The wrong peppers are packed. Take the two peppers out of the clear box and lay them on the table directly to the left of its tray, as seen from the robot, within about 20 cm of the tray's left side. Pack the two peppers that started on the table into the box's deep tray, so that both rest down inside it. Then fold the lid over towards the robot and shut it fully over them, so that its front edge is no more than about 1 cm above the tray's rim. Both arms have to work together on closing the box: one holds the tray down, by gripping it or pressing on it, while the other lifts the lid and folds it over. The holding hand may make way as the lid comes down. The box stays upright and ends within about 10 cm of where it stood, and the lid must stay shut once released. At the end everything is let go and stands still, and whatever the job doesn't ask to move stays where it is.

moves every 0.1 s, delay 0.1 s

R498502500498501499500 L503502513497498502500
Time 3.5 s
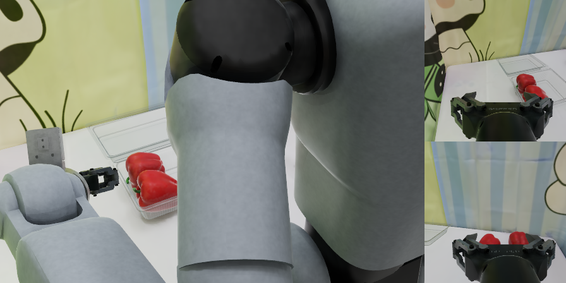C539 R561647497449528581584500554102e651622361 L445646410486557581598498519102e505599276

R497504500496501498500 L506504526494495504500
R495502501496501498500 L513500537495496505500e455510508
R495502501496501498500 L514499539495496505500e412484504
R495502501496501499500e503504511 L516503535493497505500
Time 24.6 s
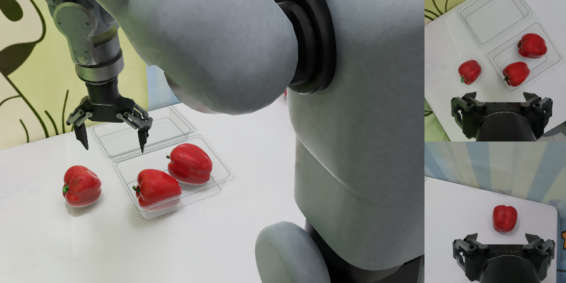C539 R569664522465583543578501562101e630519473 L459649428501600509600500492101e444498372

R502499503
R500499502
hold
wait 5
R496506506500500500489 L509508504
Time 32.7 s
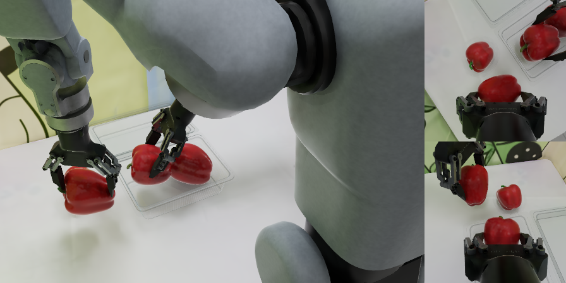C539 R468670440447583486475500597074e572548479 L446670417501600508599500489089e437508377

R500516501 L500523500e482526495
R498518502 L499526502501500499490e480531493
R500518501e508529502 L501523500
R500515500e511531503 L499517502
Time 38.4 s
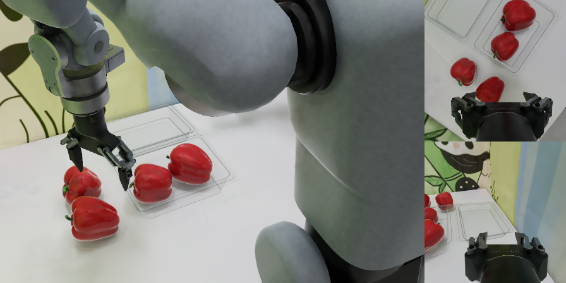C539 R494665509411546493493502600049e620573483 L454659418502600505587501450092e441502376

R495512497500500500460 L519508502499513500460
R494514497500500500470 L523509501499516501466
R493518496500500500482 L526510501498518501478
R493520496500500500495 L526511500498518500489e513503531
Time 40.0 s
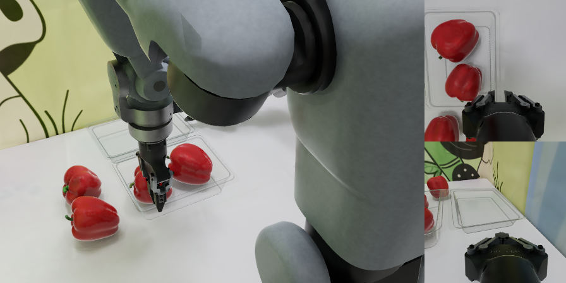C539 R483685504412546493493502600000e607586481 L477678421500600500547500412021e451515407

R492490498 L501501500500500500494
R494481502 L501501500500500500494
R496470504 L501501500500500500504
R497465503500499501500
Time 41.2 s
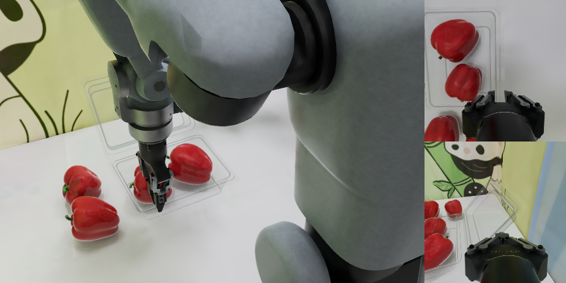C539 R485658498413548486485502599000e617567484 L477678421500600500547500412021e451515407

R506480482501497497500
R506484480501497497500
R512488475501497495500
R512486471501497496500
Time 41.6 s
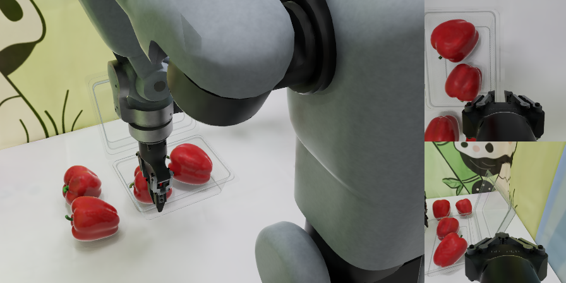C539 R489652490417554484482502598000e622560484 L477678421500600500547500412021e451515407

R512490471501497496500
R512495472501496496500 L501500500500500499518
R510497475501496497500 L501499500500500499518
R510500478501497497500 L498487498500499500514
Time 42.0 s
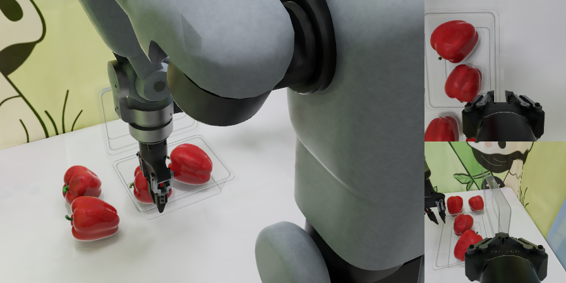C539 R493649479421558481478501597000e626555483 L477678421501600500547500412035e451513405

R510502479501498496500 L495476496500498500500
R508503481500498496500 L488477487500495500500
R506503483500498497500 L480483478500493500500
R505503487501498498500 L481487476499493500500
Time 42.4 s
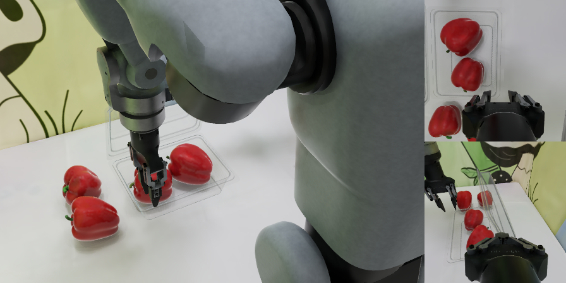C539 R497651473425563480476502597000e627553483 L472669417500600501552501415039e450507397

R506504487501498498500 L481487477499493500500
R507506487501498498500 L479486477500493499500
R506507487501498498500 L480487477500493499500e487490462
R507510485501498497500 L482489479500494500540e487493462
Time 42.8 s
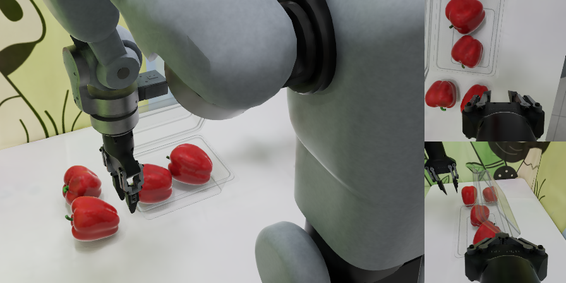C539 R499654468427565479473501596000e627552483 L463664408501600500560500420039e447501385

R508514482501497496500 L483489480500494500540
R508519480501496495500 L490493488500496500540
R508522480501496494500 L498498496500499500533e493502487
R507525482502497494500 L502500499500500499521e492505489
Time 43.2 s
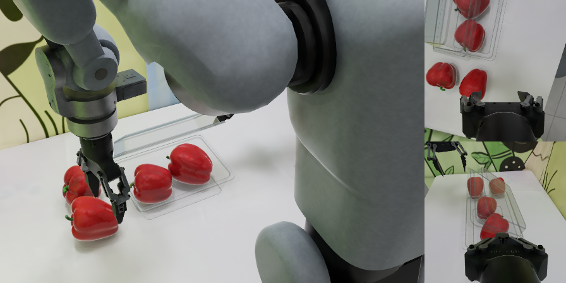C539 R503661462433570478470501595000e625553484 L458661403500600500565500424091e444499375

R505526485502497495500 L503500500500500499511
R504524488501497496500
R502521493501498498500
R501516497
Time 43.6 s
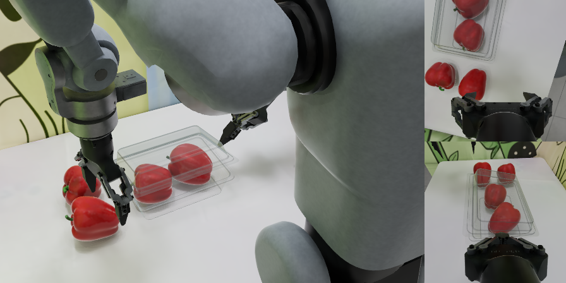C539 R504671457437574477466501594000e620555485 L458661403500600500565500424101e442500373

R500512498 Le495503493
R501492501500500500540 L499494499e498498487
R503475502500500500540 L497487499
R504464505500499500540 L495485498
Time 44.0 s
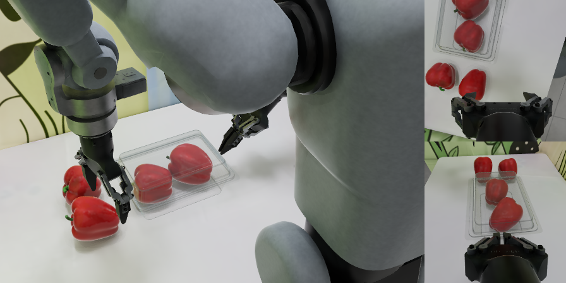C539 R506668458438575477466501594034e622554484 L458658403501600500565500424101e443498370

R504465506500499500532 L495486497
R503470507501500501520 L496488497
R503476504500500501510 L496491498
R503480502 L497493498e499498486
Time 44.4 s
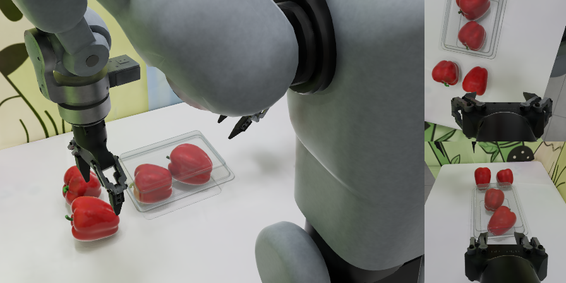C539 R508658460438575477466501594059e626547483 L456654402501600500565500424101e445495366

R502484503 L497494498e498500486
R501487502 L499495498
R501489501 L498496498
R500490500 L498497498
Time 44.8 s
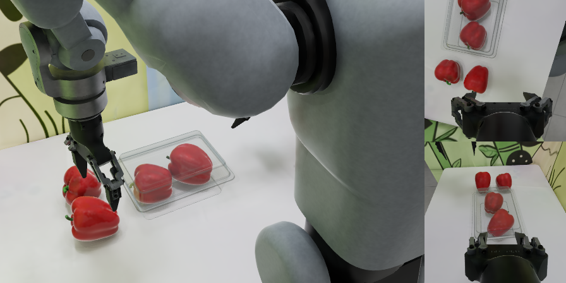C539 R509653461438575477466501594059e629544482 L456652402501600501565500424101e445494362

R500492500 L498497499
R501492500 L499497499
R501492500 L498497498
R500492500 L499497498
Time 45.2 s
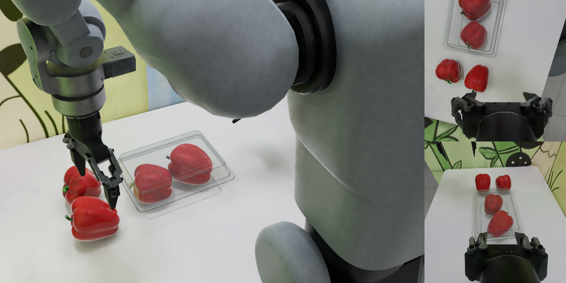C539 R509650462438575477466501594059e630543481 L455651402501600501565500424101e446493361

R500495500 L499498499e497502493
R500497499 Le496503494
hold
hold
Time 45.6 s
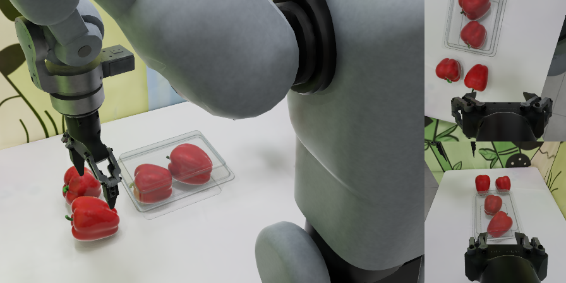C539 R509649462438575477466501594059e631542481 L455650402501600500565500424101e445493360

hold
hold
hold
hold
hold
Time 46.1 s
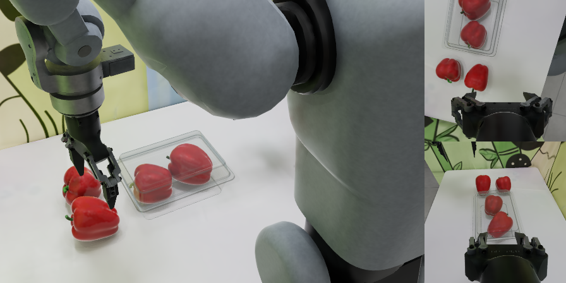C539 R509649462438574476466501594059e631542481 L455650402501600500565500424101e445494360

hold
hold
hold
hold
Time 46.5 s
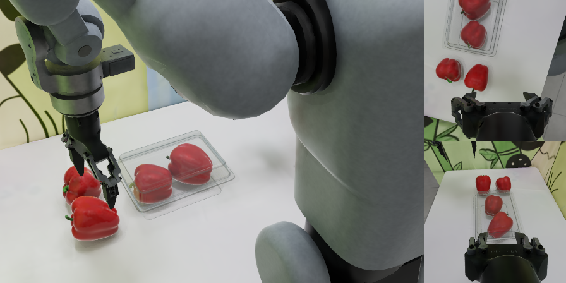C539 R509649462438574476466501594059e631542481 L455650402501600500565500424101e445494359

hold
hold
hold
hold
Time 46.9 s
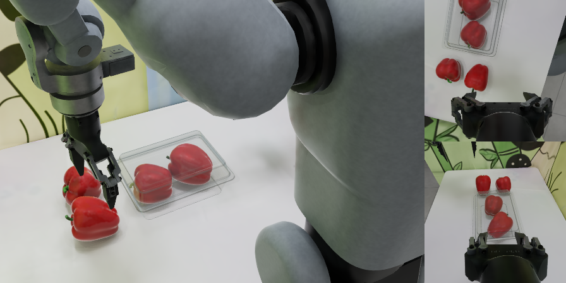C539 R509649462438574476466501594059e631542481 L455650402501600500565500424101e445494359

hold
hold
hold
hold
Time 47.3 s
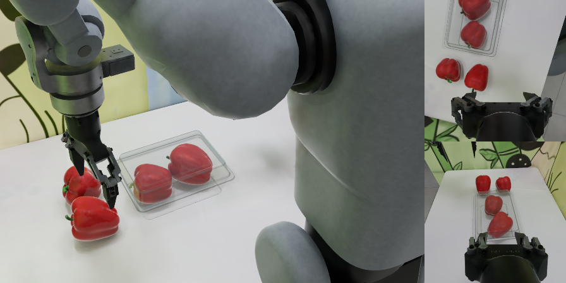C539 R509649462438574476466501594059e631542481 L455650402501600500565500424101e445494359

done
